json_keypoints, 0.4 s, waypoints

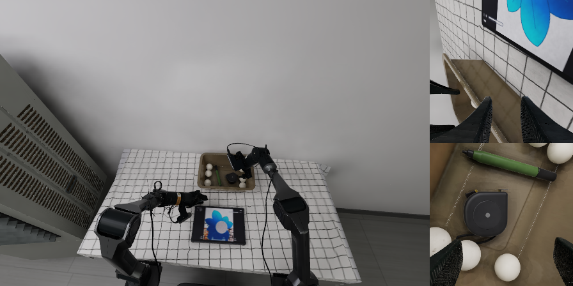R 488 -78 109, 20 35 -92, 82 45 35, 79. L 305 87 99, 28 -77 -57, -12 56 -82, 24. Camera -44 13 936, 65 4 -76, 8 -100 1
{"right": {"points": [464.5, -120.4, 219.2, 447.2, -100.6, 92.1, 528.9, -56.3, 126.5]}, "left": {"points": [271.7, 179.6, 167.2, 302.7, 98.9, 81.1, 307.8, 74.3, 117.3]}}

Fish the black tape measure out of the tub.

{"right": {"points": [469.8, -99.9, 140.7, 436.2, -76.3, 17.3, 523.0, -32.8, 42.8]}, "left": {"points": [271.6, 179.5, 167.2, 302.6, 98.7, 81.3, 307.7, 74.4, 117.1]}}
